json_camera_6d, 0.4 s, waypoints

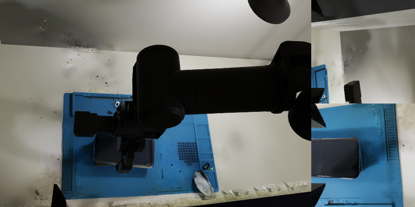R -90 110 815, -27 38 88, -2 -92 39, 92. L -233 127 559, -7 -80 59, 95 13 29, 108. Camera 846, 32 -38 -87
{"right": {"position": [-0.090, 0.110, 0.815], "rotation": [-0.962, -0.092, -0.258, -0.017, -0.920, 0.392], "gripper": 0.092}, "left": {"position": [-0.233, 0.127, 0.559], "rotation": [0.308, -0.581, -0.753, 0.949, 0.129, 0.289], "gripper": 0.108}}

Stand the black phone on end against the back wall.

{"right": {"position": [-0.099, 0.122, 0.841], "rotation": [-0.975, -0.069, -0.213, -0.023, -0.916, 0.401], "gripper": 0.092}, "left": {"position": [-0.233, 0.127, 0.559], "rotation": [0.308, -0.581, -0.753, 0.949, 0.129, 0.289], "gripper": 0.108}}
